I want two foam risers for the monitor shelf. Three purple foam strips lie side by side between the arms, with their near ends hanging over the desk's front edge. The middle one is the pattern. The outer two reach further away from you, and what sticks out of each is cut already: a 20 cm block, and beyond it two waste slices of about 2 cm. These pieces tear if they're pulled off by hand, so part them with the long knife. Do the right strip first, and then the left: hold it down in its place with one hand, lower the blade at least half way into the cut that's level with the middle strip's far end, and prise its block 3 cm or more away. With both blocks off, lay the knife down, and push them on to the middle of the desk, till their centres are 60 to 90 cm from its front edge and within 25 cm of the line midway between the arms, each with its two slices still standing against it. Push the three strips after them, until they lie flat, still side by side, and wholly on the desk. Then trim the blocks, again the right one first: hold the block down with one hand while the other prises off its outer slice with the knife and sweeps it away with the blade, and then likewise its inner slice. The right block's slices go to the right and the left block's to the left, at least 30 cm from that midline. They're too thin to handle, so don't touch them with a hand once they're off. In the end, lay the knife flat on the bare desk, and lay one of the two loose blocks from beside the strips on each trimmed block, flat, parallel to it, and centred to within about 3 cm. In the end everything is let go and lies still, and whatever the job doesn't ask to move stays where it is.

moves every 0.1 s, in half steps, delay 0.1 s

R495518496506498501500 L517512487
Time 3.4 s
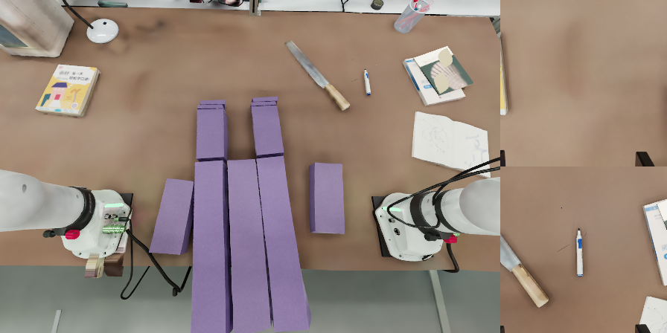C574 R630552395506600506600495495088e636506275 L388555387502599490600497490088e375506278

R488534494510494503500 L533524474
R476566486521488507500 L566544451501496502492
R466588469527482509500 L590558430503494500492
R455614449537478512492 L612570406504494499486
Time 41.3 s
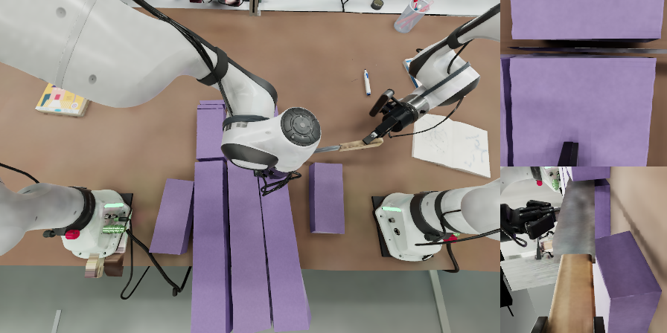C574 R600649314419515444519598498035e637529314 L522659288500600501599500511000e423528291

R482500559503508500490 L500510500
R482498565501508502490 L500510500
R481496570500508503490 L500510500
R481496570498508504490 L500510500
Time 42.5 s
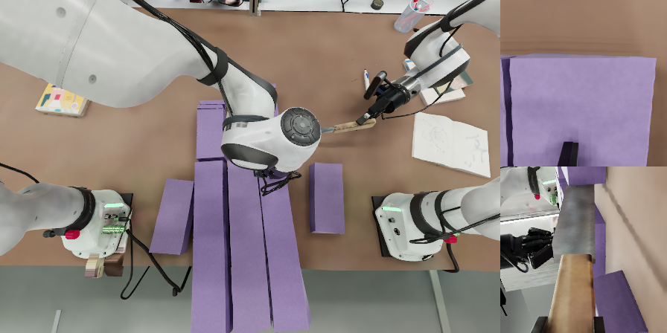C574 R598650331420516443520598500035e636534319 L522659288500600501599500511000e423528291

R491430492500510503490 L500490500
R492400486500510503490 L500472500
R494372482501510502490 L492446499
R496354478503510500490 L486422498
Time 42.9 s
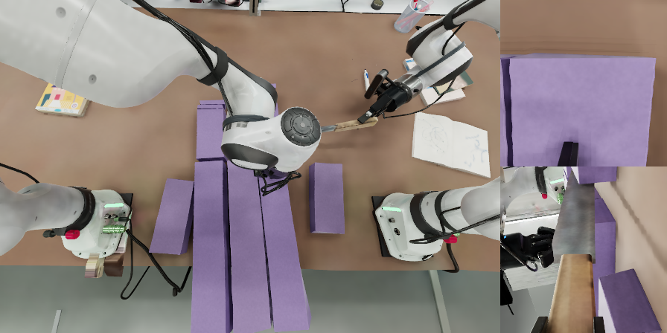C574 R597643331419513443518598497035e637530316 L523658288500600501599500511000e422527291

R481370469504510499490 L456420496
R467392460506508498490 L427428494
R433430446504506499490 L377450489497502502500
R403460436503506498490 L338468486498504504500
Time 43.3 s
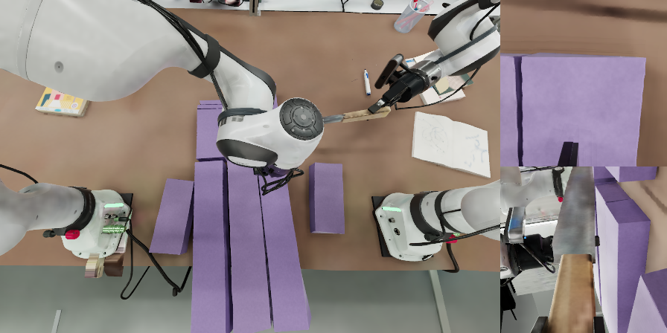C574 R595628329418514445518598498035e637521306 L519651287501600501599499512000e416522288

R364484428502508499490 L309480486497506502500
R337496426503510498490 L293484488
R326498422503512498490 L289484492
R328496421503512498490 L291484498506504501500
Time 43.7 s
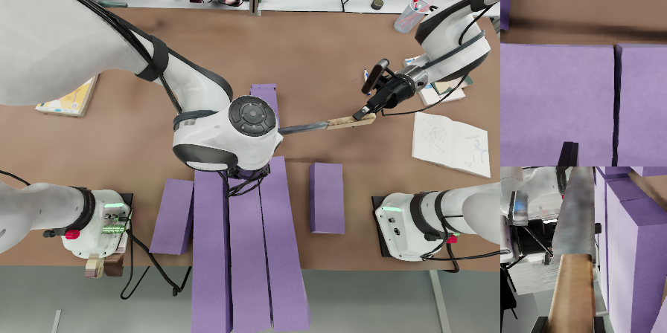C574 R575628320418513444517598498035e632517299 L496651283500600496599501510000e403513279

R338490425503512498490 L317486505510504500500
R349488429503512498490 L342488511512504499500
R379492445503512498490 L390504514513502497500
R406498457505512496490 L430522514510502497500
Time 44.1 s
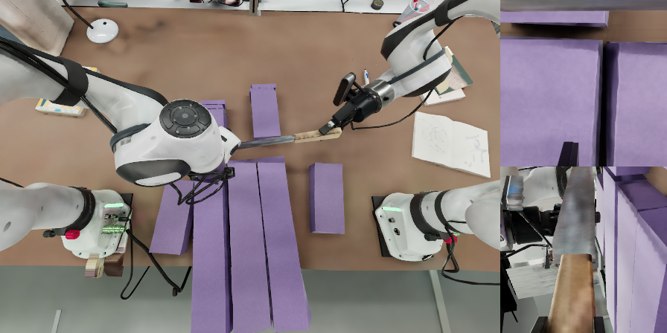C574 R551629309418513445517599497035e624515295 L472652282499600497600502509000e392506264

R443512476502514496490 L465534507506502498500
R471524489502514496490 L483540501
R492518499503514498490 L494536502
R498514504502512499490 L500532500
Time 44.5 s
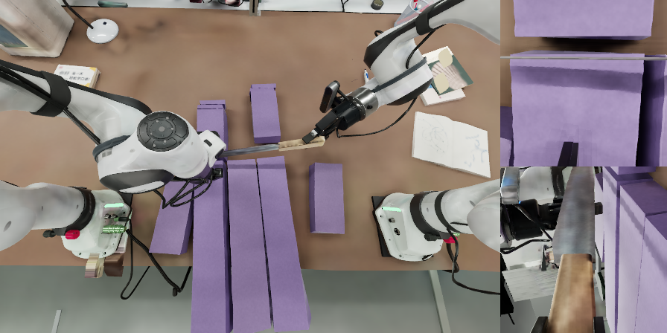C574 R544632306417515445519598498035e621515294 L468656283499600501600501507000e391506261

R496508505503512500490 L502528499
R495504504503510500490 L502524499
R496504505503510500490 L501520502
R496502505504510502490 L501524502
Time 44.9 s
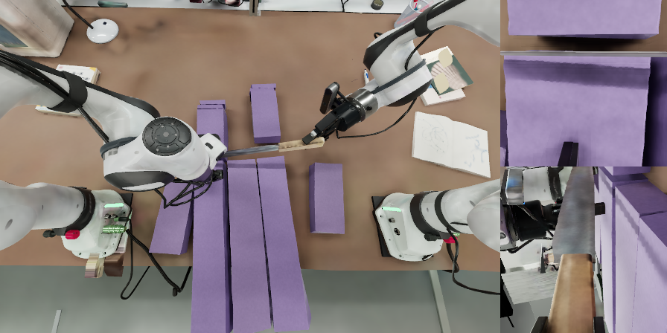C574 R544632306417515446519598497035e621516294 L468659283499600502600501507000e393506265

R498502501504508502490 L501524502
R500500497503506500490 L500522500493498498500
L500522500492498496500
R500496497 L500522500492498496500
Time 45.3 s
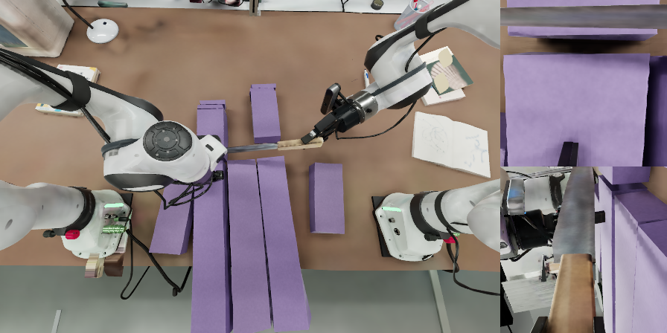C574 R543633306415515450519598497035e621516294 L468659283499600503600501507000e393506266

R500494500 L500522500492498496500
R500492500 L500522500492498496500
R500492500 L500522500492498496500
R500492500 L500522500492498496500
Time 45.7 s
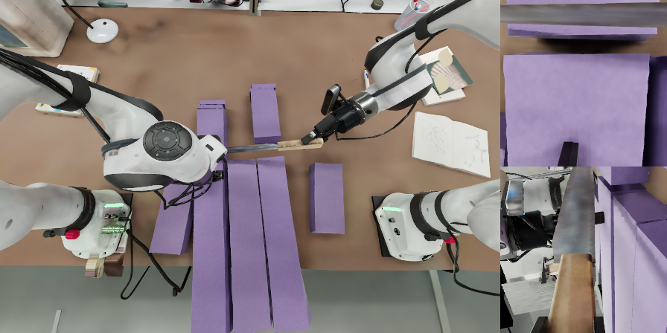C574 R543633306415515450518598498035e621515294 L468659283499600503600501507000e393506266

R500494500 L500522500492498496500
L500522500492498496500
L500522500492498496500
L500522500492498496500
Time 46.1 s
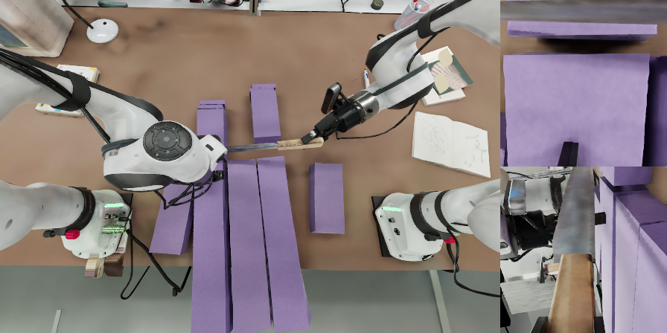C574 R543632306415515450518598499035e621515293 L468659283499600503600501507000e393506266

L500522500492498496500
L500522500492498496500
L500522500492498496500
L500522500492498496500
R506506501494496499490 L500522500492498496500
R510510500492494499490 L500522500492498496500
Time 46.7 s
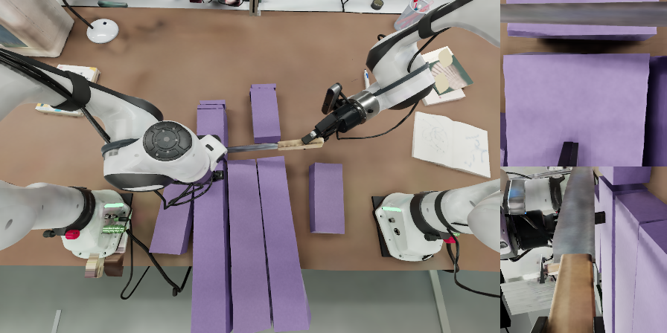C574 R543633306415515450519598498035e621515293 L468659283499600503600501507000e393506266

R510510500493492501490 L500522500492498496500
R509510498496492501490 L500522500492498496500
R508510497497492502490 L500522500493498498500
R508510497497492502490 L500522500493498498500
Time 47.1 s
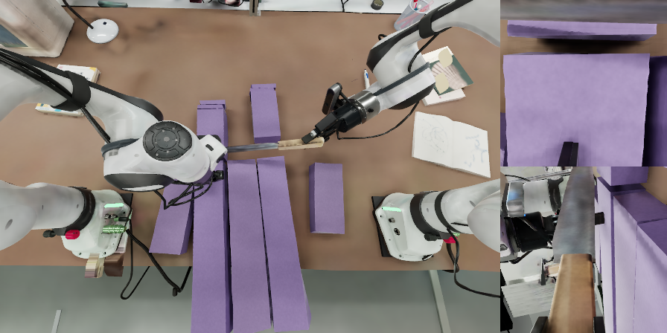C574 R544633306415516450520598497035e621515293 L468659283499600503600501507000e393506266

R508510497497492502490 L500522500490498497500
R508510497497492502490 L500522500490496497500
R508508497497492502490 L500522500490496497500
R504508502497494502490 L500522500490496497500
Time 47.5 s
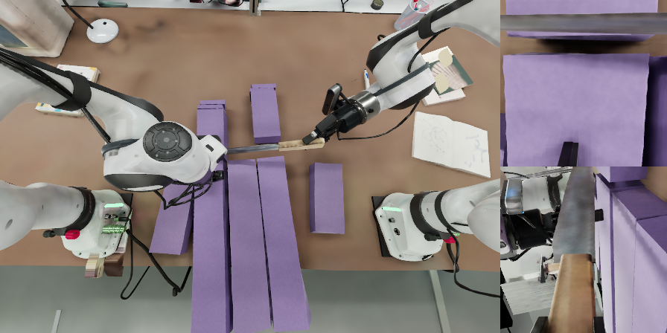C574 R544633305416515448520598496035e621515294 L468659283499600503600501507000e393506266

R501506504 L500522500490496497500
R499504506 L500522500490496497500
R501500504 L500522500490496497500
L500522500490496497500
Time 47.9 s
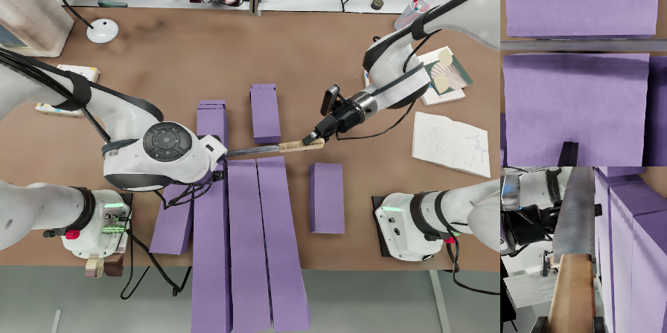C574 R544634306417514447520598495035e620517296 L468659283499600503600501507000e393506266

R503496500 L500522500490496497500
R502494499 L499522498490496497500
R502496499 L499522498490496497500
R500496497 L499522498490496497500
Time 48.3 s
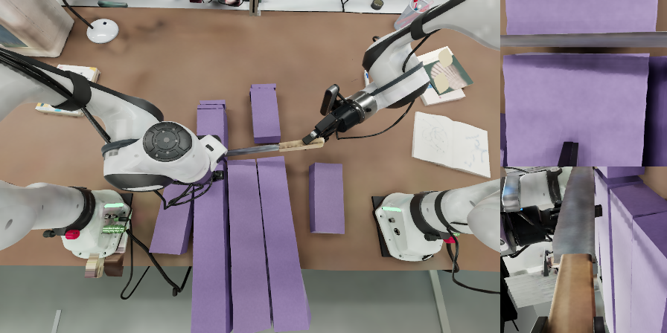C574 R545634306416514447519598495035e620517297 L468659283499600503600501507000e393506266

R499496496 L499522498490496497500
R499496496 L499522498490496497500
R499496496 L499522498490496497500
R499496496 L499522498490496497500
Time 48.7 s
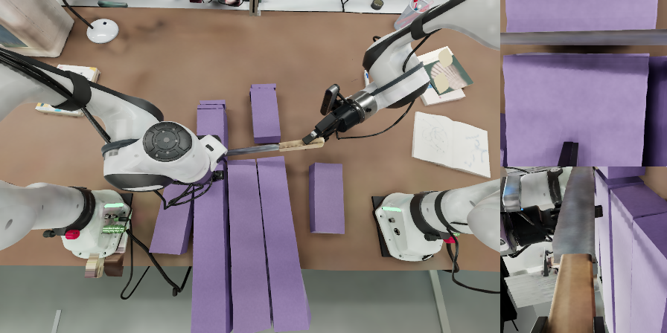C574 R545634306417514447519598496035e620517296 L468659283499600503600501507000e393506266

R499496496 L499522498490496497500
R499496496 L499522498490496497500
R500496497 L499522498490496497500
R500496497 L499522498490496497500
L499522498490496497500
L499522498490496497500
L499522498490496497500
L499522498490496497500
L499522498490496497500
L499522498490496497500
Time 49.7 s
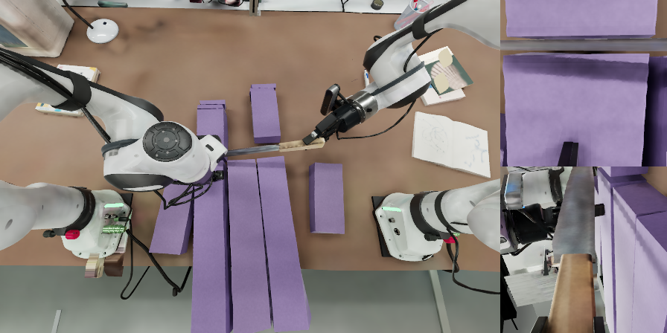C574 R545633306417514447519598496035e621516296 L468659283499600503600501507000e393506266

L499522498490496497500
R500504503 L499522498490496497500
R500504503 L499522498490496497500
R498512504 L499522498490496497500
R498520507498500497490 L499522498490496497500
R496530505 L499522498490496497500
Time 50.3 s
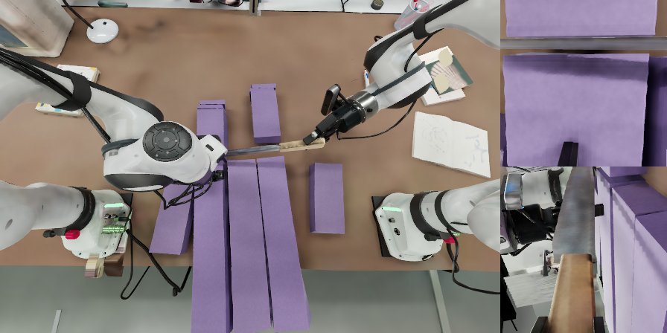C574 R545634306416514447519598496035e621516296 L468659283499600503600501507000e393506266

R496538505 L499522498490496497500
R497558502 L499522498490496497500
R495576504 L499522498490496497500
R494588505 L499522498490496497500
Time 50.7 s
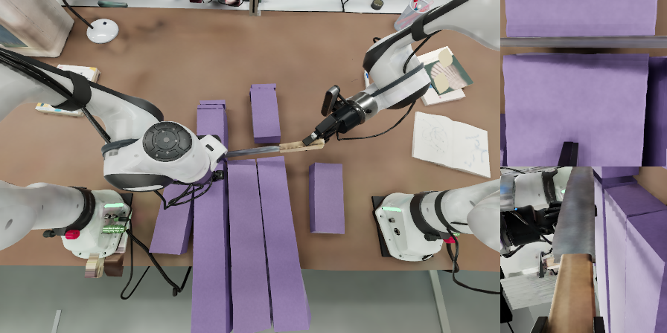C574 R545636305417516447521598496035e620517297 L468659283499600503600501507000e393506266

R492596509 L499522498490498497500
R488578514 L499522498490498497500
R488566514 L499522498490498497500
R486548524 L499522498490498497500
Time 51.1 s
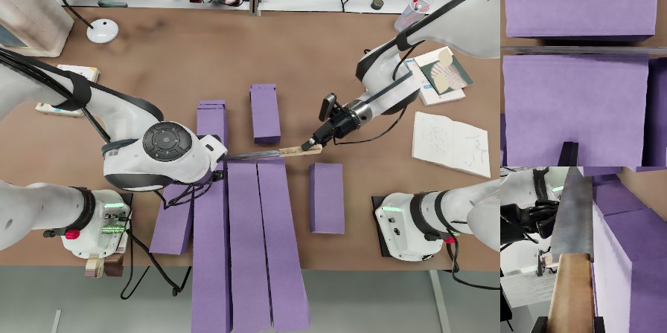C574 R546645305417516447521598496035e618522303 L468659283499600503600501507000e393506266

R486532534 L499522498490498497500
R486524547 L499522498490498497500
R487524555 L499522498490498497500
R489524564 L499522498490498497500
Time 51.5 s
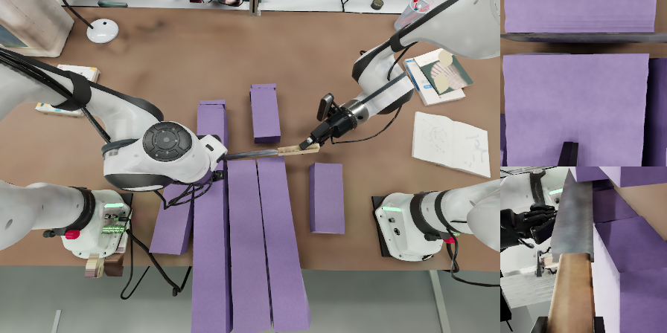C574 R545646308417516447520598497035e617524306 L468659283499600503600501507000e393506266

R490526569 L499522498490498497500
R491526570494498502490 L499522498490498497500
R494526568494496502490 L499522498490498497500
R498524560492496503490 L499522498490498497500
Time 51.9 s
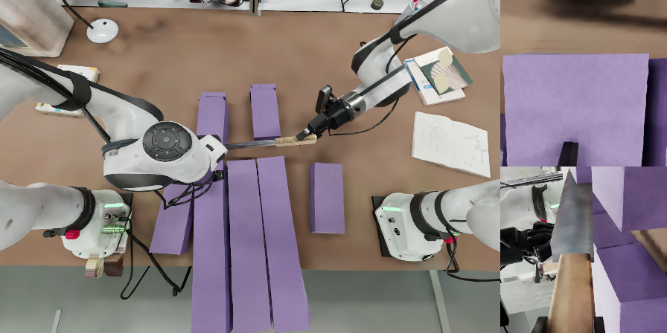C574 R544646317416516449520598498035e617526308 L468659283499600503600501507000e393506266

R499524551491496502490 L499522498490498497500
R501524534491496502490 L499522498490498497500
R502524522491494502490 L499522498490498497500
R504508499493494501490 L499522498490498497500
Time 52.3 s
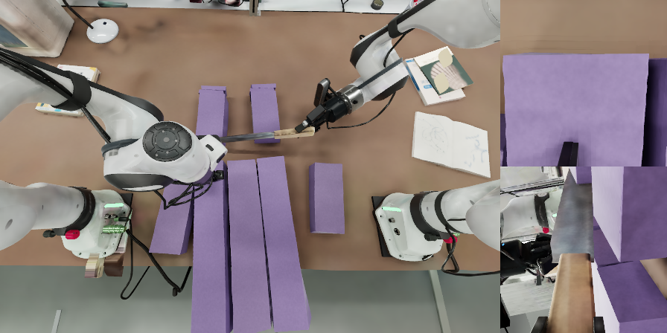C574 R543646322416516449520598497035e617528310 L468659283499600503600501507000e393506266

R504492482493494501490 L499522498490498497500
R506454475493496501490 L499522498490498497500
R505420471493496501490 L499522498490498497500
R506380468494496499490 L499522498490498497500
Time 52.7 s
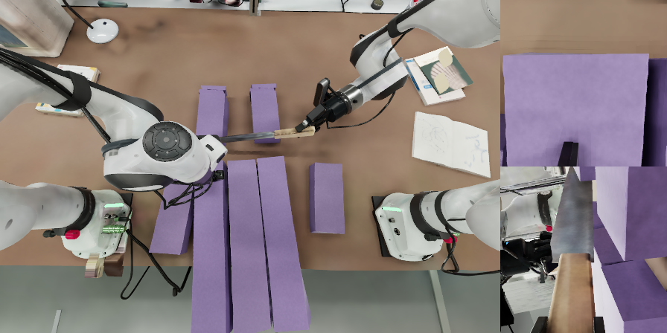C574 R543643321416513448519598495035e618525307 L468659283499600503600501507000e393506266

R507352467 L499522498490498497500
R511362479502496499490 L499522498490498497500
R514382489506498498490 L499522498490498497500
R522428521512498499490 L499522498490498497500
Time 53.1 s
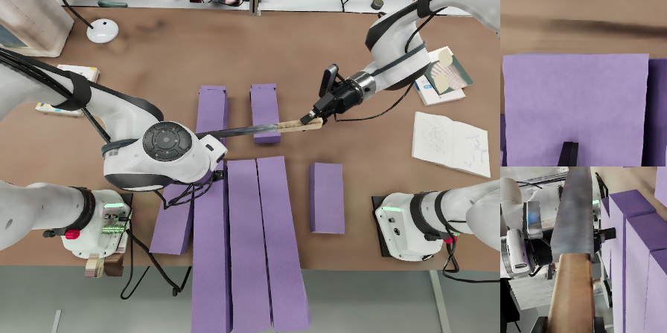C574 R543624319416514447518598497035e623517296 L468659283499600503600500507000e393506266

R528466549516500501490 L499522498490498497500
R535502597524500502490 L499522498492498499500
R540526636531500504490 L499522498492498499500
R541540671539500505490 L499504498492498499500
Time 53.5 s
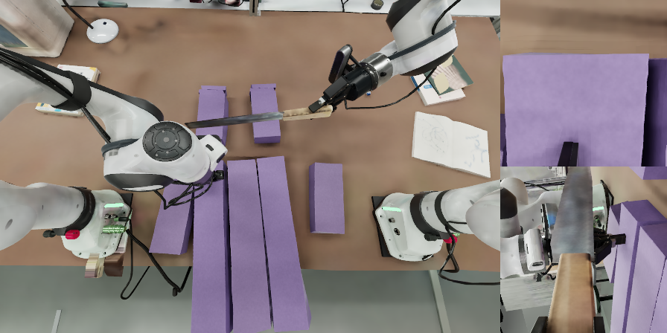C574 R547618328415520451518598508035e626513291 L468659283499600504600500507000e393506266

R538552690543498507490 L499488498490496497500
R536564697545496506490 L498466501492496499500
R535572698546494504490 L498444507494500499500
R533574697547494502490 L497444525503502500514
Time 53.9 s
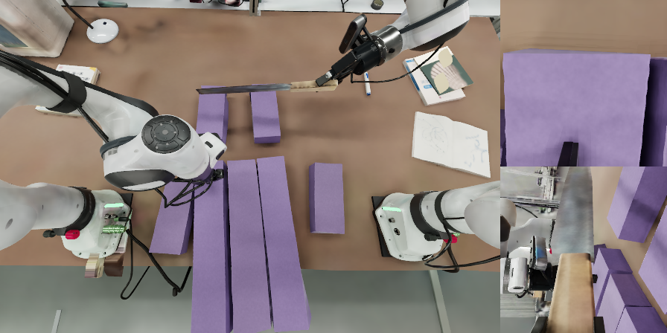C574 R554620354413528459516594531035e627517299 L469658283500600498600500509000e392506264

R532574695547494502490 L497446548511504501512
R532572695548494500490 L496462574516504501528
R532570695547494499490 L495478595517504502516
R531572696549496498490 L494490613518504504533
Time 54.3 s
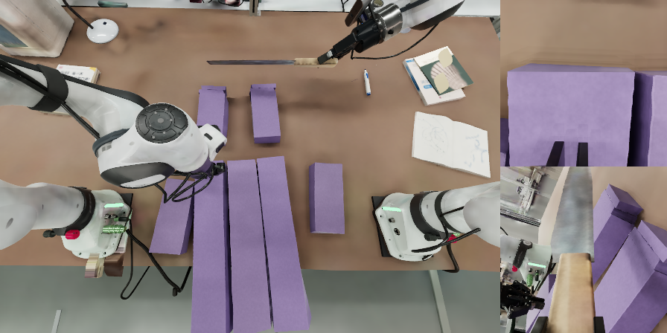C574 R559625378412536468517585550035e627524309 L469653288501600503600499508019e390505260

R529572695549496498490 L501498618520502503520
R527574694548496496490 L508504605516500501530
R525574696548496496490 L513510591510500500517
R521574694548496496490 L513520563504498499515
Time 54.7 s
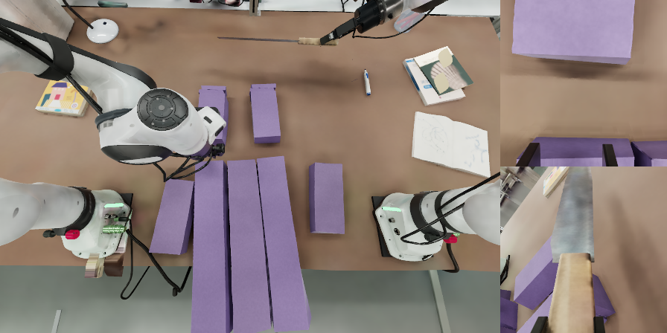C574 R567630408413545482520567571035e628536320 L468653307499599516600500505059e391506266

R518574691548498496490 L513528543
R516586667548498496490 L512522521
R513596644548498496490 L510514510
R512624610552500498490 L509504508
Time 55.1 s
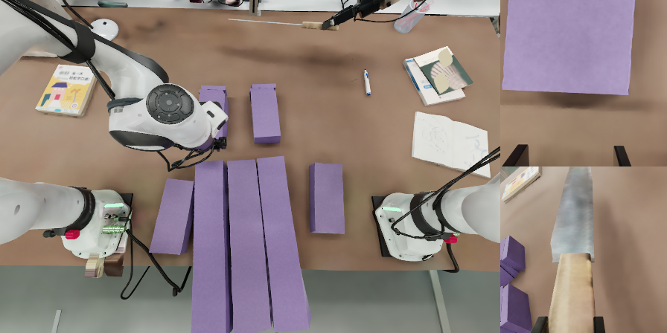C574 R574637432414551495523547585035e629548328 L468656311499599516600500505062e392507274

R512646581556502497490 L507496512
R512658554556504497490 L505494514
R513656533552504495490 L504496512
R504636515539504498490 L499498508
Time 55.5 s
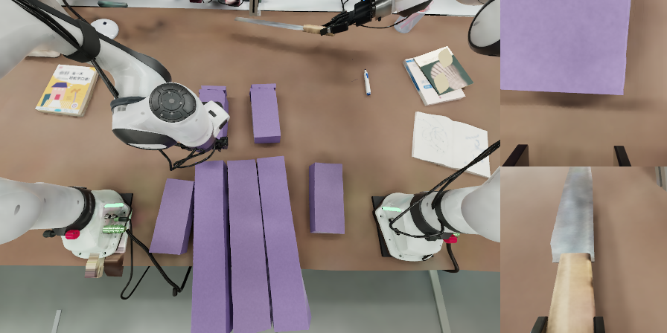C574 R579654443416553512527520594035e630557332 L470656312500599517600499506062e393508276

R499612506528502501490 L498500504
R490590503518502504490
R485580504511500504490
R482562503506500505490
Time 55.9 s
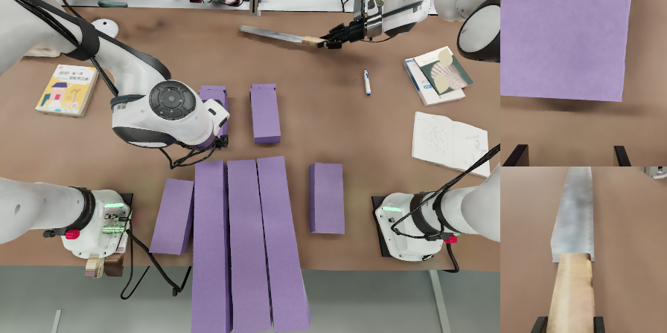C574 R581665444417553519528510595035e630560333 L470656313500599517600499506062e393508276

R480550503
R479538506
R479532509
R479530509
